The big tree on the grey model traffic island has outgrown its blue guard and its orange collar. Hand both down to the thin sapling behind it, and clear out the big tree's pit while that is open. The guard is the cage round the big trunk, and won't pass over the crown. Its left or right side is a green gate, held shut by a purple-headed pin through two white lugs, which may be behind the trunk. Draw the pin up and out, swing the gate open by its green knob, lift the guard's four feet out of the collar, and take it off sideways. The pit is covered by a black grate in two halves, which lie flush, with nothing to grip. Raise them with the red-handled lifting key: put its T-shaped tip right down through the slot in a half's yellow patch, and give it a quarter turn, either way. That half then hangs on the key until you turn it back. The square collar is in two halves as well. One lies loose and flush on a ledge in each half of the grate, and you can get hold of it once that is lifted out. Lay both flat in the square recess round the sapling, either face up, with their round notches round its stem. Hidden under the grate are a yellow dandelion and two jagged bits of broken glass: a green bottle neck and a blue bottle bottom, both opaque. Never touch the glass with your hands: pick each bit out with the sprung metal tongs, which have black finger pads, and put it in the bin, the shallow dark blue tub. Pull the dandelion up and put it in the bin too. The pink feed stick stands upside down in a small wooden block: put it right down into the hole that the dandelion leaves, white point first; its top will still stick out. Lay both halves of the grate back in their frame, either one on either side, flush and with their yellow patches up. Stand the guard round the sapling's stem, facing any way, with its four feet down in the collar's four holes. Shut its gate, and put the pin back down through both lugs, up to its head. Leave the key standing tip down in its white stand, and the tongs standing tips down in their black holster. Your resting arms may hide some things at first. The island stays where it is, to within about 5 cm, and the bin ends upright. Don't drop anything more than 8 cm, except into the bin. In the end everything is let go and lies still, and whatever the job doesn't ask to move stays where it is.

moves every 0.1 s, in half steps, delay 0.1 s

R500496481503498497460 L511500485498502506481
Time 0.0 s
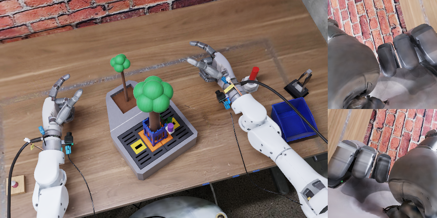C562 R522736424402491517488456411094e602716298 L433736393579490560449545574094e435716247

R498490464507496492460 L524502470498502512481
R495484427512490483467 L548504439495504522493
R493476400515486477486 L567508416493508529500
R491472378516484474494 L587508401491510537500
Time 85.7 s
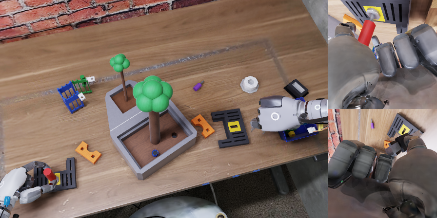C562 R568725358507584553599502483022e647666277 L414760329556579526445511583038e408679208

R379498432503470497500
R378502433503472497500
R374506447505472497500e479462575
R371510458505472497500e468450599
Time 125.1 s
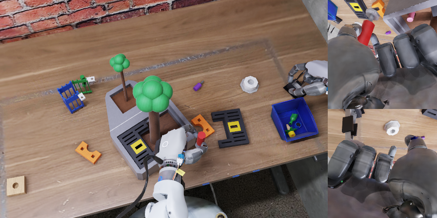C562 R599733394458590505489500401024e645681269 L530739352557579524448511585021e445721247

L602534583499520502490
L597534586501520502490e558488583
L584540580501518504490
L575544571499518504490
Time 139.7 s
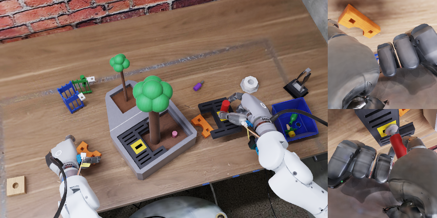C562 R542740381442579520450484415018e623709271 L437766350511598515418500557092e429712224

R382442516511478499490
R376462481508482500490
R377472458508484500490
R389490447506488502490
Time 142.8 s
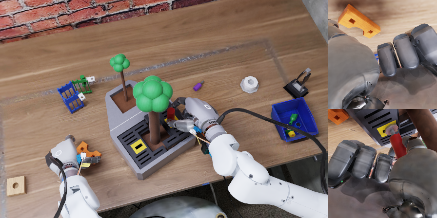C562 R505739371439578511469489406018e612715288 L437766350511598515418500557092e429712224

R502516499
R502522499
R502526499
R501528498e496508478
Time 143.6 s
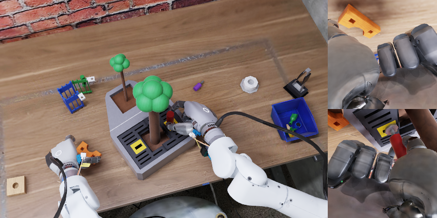C562 R505746370439579510469488406018e612716284 L437766350511598515418500557092e429712224

hold
hold
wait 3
R504502501
R507502504
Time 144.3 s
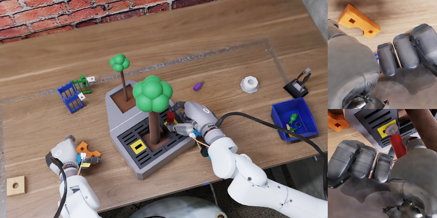C562 R506746370439578510469488406018e612715284 L437766350511598515418500557092e429712224

R507502504500498500490
R507502504502494501490
R505502504500478500490
R505502504500464500490
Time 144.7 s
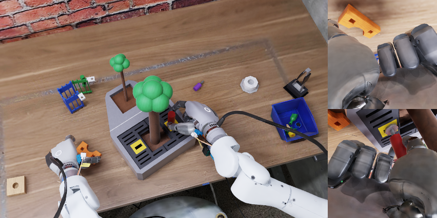C562 R506746370437578505477488403018e617712285 L437766350511598515418500557092e429712224

R512498510502458499490
R514500509501456498490
R514500510501454498490
R514504510501454498490
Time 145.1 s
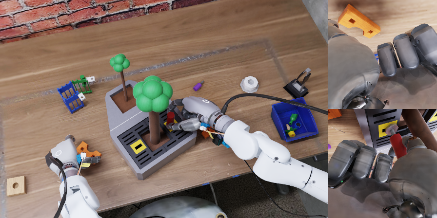C562 R506745370438577485509488401018e626702291 L437766350511598515418500557092e429712224

R512504510501456498490
R510504509501456498490
R508506509501454498490
R508506509501454498490
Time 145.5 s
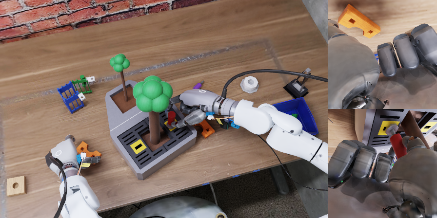C562 R507745370447578467541490409018e625697301 L437766350511598515418500557092e429712224

R508506509499454498490
R506504508499454498490
R506506508499454498490
R506506508501454498490
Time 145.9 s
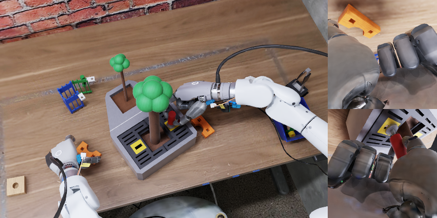C562 R507745371460578451569490428018e613697314 L437766350511598515418500557092e429712224

R506506508501458498490
R506506508499464496490
R506506508499482496490
R506504508
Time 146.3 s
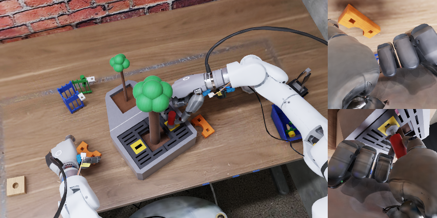C562 R507746371474578443584489447018e599695326 L437766350511598515418500557092e429712224

R505502504
hold
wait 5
R499498502502502499490
R499498502502504499490
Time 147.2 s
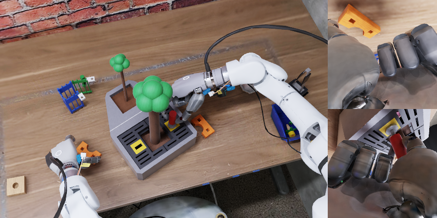C562 R508746372474578444583489446018e598694327 L437766350511598515418500557092e429712224

hold
hold
hold
hold
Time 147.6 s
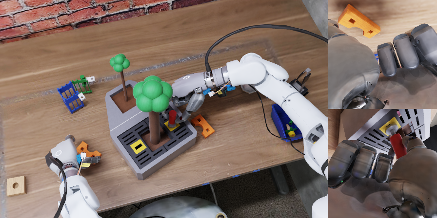C562 R508746372474579444583489445018e599694327 L437766350511598515418500557092e429712224

hold
R500498500
R500494500
R500488500
R500482500
R500476500
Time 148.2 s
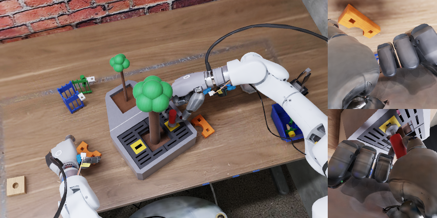C562 R508744372474579444582488445018e600694326 L437766350511598515418500557092e429712224

R500472500
R501482498
R499492498
hold
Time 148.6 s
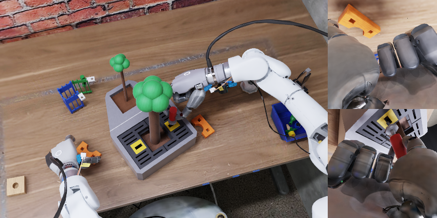C562 R508740372474579445582489445018e602693326 L437766350511598515418500557092e429712224

hold
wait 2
R516490509500506500490
R530480520500512500490
R564478543500524500490
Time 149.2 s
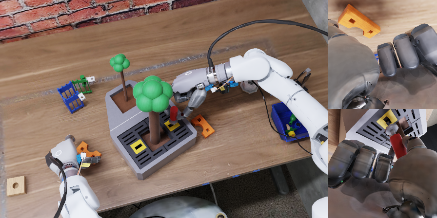C562 R511739374472579445580488441018e607692324 L437766350511598515418500557092e429712224

R589480557500534500490
R614494571501540498490
R616502573500540500490
R615518575500538500490
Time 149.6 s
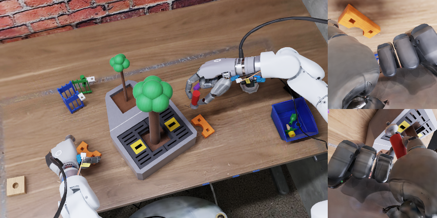C562 R531736387458579455563489423018e618688319 L437766350511598515418500557092e429712224

R616530579500538500490
R616540579500538500490
R616542579500538500490
R618536578499542498490
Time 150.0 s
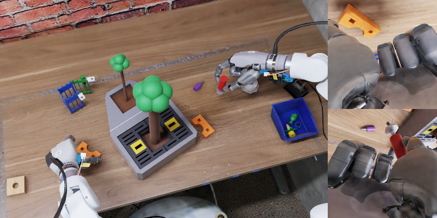C562 R553742403448579467540489409018e623687315 L437766350511598515418500557092e429712224

R620526581498548499490
R612524570500546500490
R599528560500542500490
R561536533498526499490
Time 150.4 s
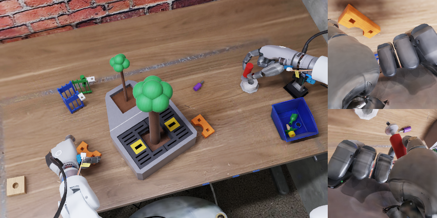C562 R575747418440579485510489401018e625687312 L437766350511598515418500557092e429712224

R531540516498514499490
R509526505
R501506502
R499496502
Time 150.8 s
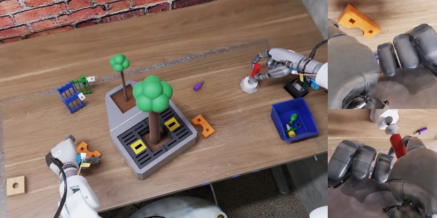C562 R579753419440579488504488401018e624689312 L437766350511598515418500557092e429712224

R499496502
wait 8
R498502499
R497504497
R497508497
R499514496
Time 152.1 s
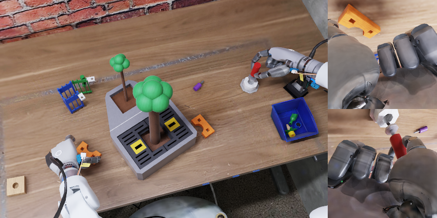C562 R579752420440579489504489401018e624689312 L437766350511598515418500557092e429712224

R501516496
R499514498
R498514499
R498514499
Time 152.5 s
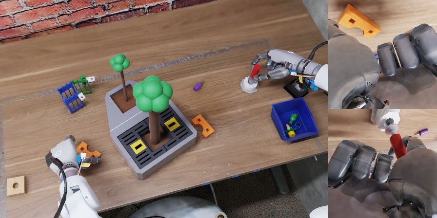C562 R579755419440579488504488401018e623690312 L437766350511598515418500557092e429712224

R500520500
R500524500
R500516500
R500506500
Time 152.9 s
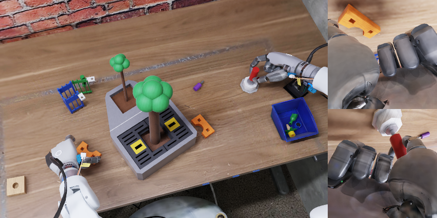C562 R579758419439579488504489401018e620691314 L437766350511598515418500557092e429712224

hold
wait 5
L502516501
L502534501
L503544497
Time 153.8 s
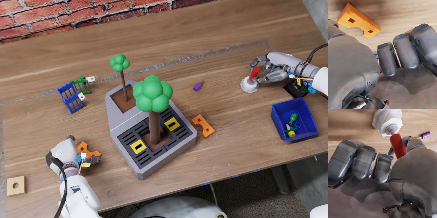C562 R579758419439579489504489401018e620691314 L437768350510598515418500557092e430713224

L502544494
L501526496
L499512496
hold
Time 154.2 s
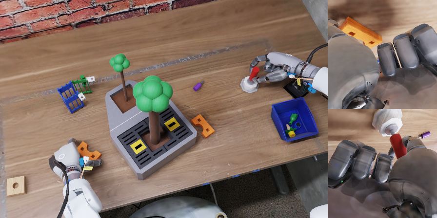C562 R579758419439579489504489401018e620691314 L437773350510598515418500557092e432714223

hold
R500502500501500498523 L500500500499500502460
R500502500501500498523 L500500500499500502460
R502500499500500500517 L500502500500500500460
